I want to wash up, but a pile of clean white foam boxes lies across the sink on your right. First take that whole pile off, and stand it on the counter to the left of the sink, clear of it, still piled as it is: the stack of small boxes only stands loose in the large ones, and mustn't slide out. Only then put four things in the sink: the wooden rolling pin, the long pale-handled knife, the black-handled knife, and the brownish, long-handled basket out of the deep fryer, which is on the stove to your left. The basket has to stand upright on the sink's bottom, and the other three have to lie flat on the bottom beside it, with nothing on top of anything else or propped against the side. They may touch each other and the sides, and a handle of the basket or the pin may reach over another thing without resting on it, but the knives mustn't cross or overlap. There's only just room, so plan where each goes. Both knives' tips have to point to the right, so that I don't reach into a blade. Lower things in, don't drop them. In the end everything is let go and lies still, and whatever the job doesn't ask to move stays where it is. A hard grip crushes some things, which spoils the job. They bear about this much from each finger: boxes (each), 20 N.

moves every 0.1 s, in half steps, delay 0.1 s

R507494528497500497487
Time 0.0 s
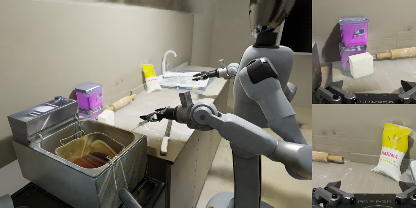C522 R564598619406526521521498598102e709607563 L488597467425527561564504577101e623607385

R517488556494502495487
R518484567497504495491e516456560
R517484566497502495485e525442565
R521492570498502490487
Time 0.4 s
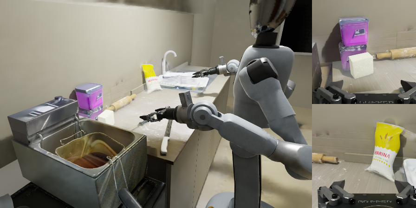C522 R566595629406529520521501598088e710603570 L488597467425527561564504577101e623607385

R521492567497502492491
R519490563495502493485e513446549
R521488570495502493487e517432553
R521494567497502492492
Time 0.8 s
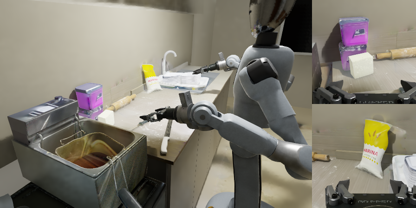C522 R570593641408535519522504597070e712594581 L488597467425527561564504577101e623607385

R521498567494504492489
R521500570492504491491e505440545
R519498565495502493494e508430542
R521508567495502490493
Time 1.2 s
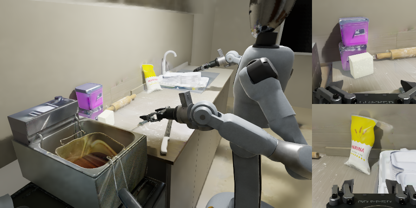C522 R574592654410540519524507597058e713583590 L488597467425527561564504577101e623607385

R521512570491504489494
R519508565492504491500e494442537
R521510564492502491495e494434537
R522520568492502488500
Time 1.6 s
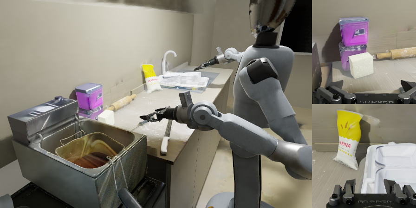C522 R578594667414547518526511596051e712573597 L488597467425527561564504577101e623607385

R521516567492504491500
R521518564491504489500
R522522568489504488500e474446538
R519520565491504489500e474446536
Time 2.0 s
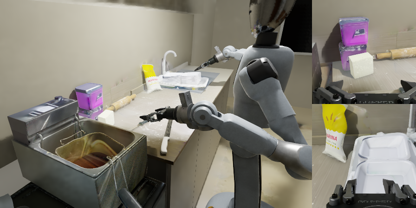C522 R582597680418554516528515595048e708565605 L488597467425527561564504577101e623607385

R521526564492504488500
R522526565491504489500
R521522561491504489500
R522528562492504488500
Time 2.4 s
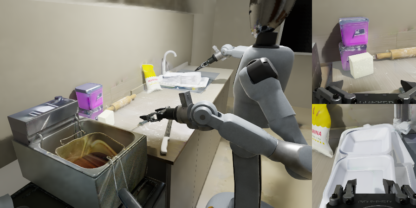C522 R585601692422561513531519593048e701556612 L488597467425527561564504577101e623607385

R521528564492504488500
R522526560491504489500
R515516537495502493500
R512514532495502493500
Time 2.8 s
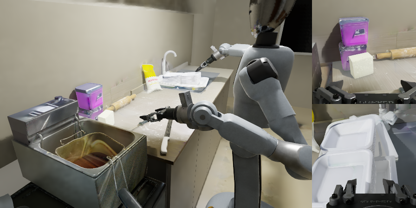C522 R589605703427567511534522592048e692551619 L488597467425527561564504577101e623607385

R510516528495502493500
R510514531497502495500
R511512523497502495500
R511512521
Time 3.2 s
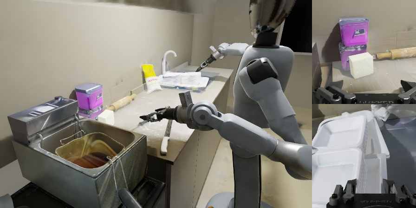C522 R590607708429570510535523591048e686548622 L488597467425527561564504577101e623607385

R508510515497500497500
R506510514496500496500
R505510515
R506510514498502496500
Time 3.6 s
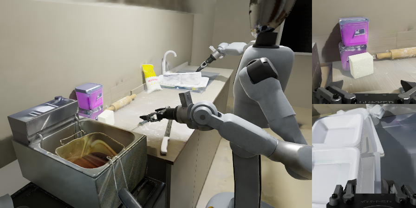C522 R591608711430571508536524590048e682547624 L488597467425527561564504577101e623607385

R506510511
R502504504
hold
hold
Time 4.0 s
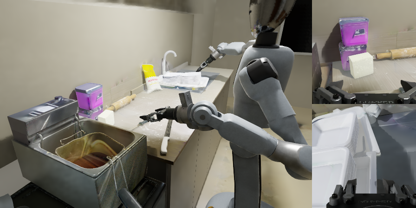C522 R592609713432572509537524590048e679546625 L488597467425527561564504577101e623607385

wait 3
R485522505
R469542510
R465554512
R467554513500502497500
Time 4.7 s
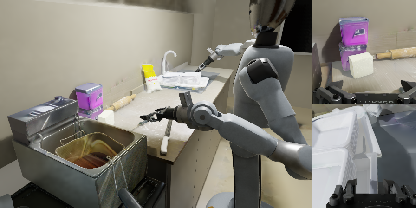C522 R587614714431572508537525590048e675546626 L488597467425527561564504577101e623607385

R468552515
R468550512500504497500
R471544512
R475538507
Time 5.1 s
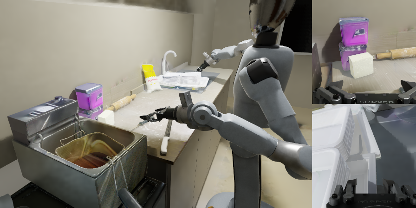C522 R580624717432572509539525589048e665547629 L488597467425527561564504577101e623607385

R475532507
R475528507e458502505
R483514501500500500494e476492503
R498508493503500497494
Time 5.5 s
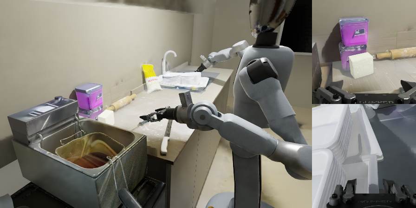C522 R574630717432572509539525589047e658549630 L488597467425527561564504577101e623607385

R498498493503500500489
R495498488499498501489
R497498495500500500489
R499498499500500500489
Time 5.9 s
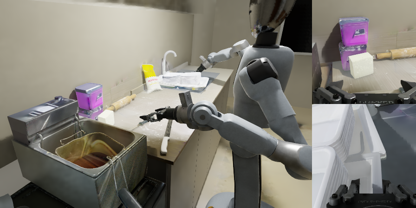C522 R574630716432573510539524589034e659548630 L488597467425527561564504577101e623607385

R500498500500500500489
R501498501500500500489
R500500500500500500489
R500500500500500500489
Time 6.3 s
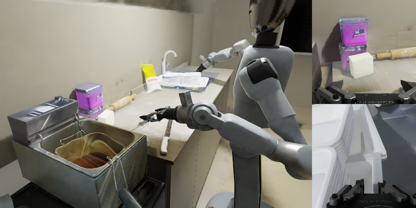C522 R574630716432573510539524589019e660548630 L488597467425527561564504577101e623607385

R500500500500500500491
R500500500500500500493
hold
hold
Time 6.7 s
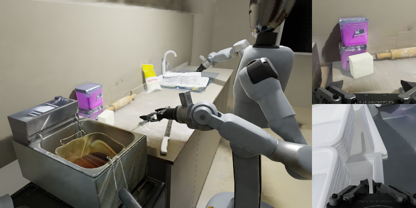C522 R574630716432573510539525589008e660547630 L488597467425527561564504577101e623607385

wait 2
R504486498
R507472498
R511454494
R514442491
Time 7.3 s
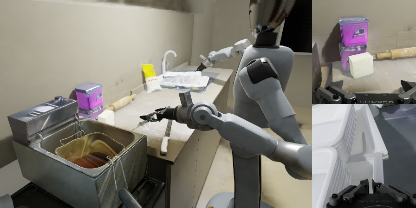C522 R575627715433574509539524589007e662546630 L488597467425527561564504577101e623607385

R511434488
R508434485
R501458490
R493480496e505488497
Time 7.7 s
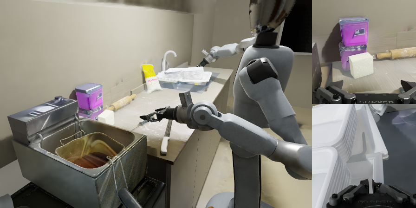C522 R579617713433574510539524589007e670543628 L488597467425527561564504577101e623607385

R496494499e497488500
R497496500
R496494499
R494492500
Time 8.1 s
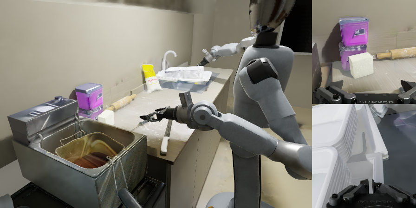C522 R578616713433573510539524589007e671542628 L488597467425527561564504577101e623607385

R497496500
hold
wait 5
R519500482
R538498464
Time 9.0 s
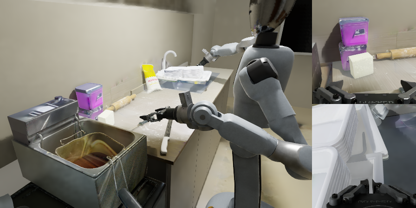C522 R578615712432573510539524589007e673543627 L488597467425527561564504577101e623607385

R548498455
R541492454
R537490453
R538492454
